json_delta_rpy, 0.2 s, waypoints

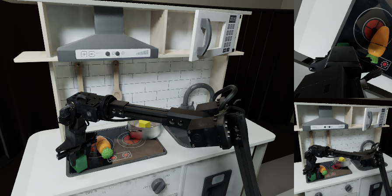R 307 277 41, 18 7 -98, 38 -92 0, 26. Camera -104 287 356, 84 -39 -37, -41 -91 3

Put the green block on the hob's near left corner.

{"arm": {"position": {"x": 2.8, "y": -1.1, "z": -5.3}, "rotation": {"roll": 0.2, "pitch": -0.6, "yaw": -0.8}, "grip": 0.80}}
